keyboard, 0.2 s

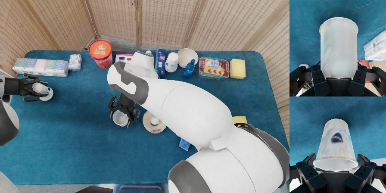R -107 784 182, -35 71 -62, 87 0 -49, 85. L -477 772 335, 74 64 20, -22 -4 97, 47. Camera 854, 1 93 36, 100 -1 0

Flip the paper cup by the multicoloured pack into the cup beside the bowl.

R> d5 r10 w9 L> d19 r21 s2 i3 e4 x1
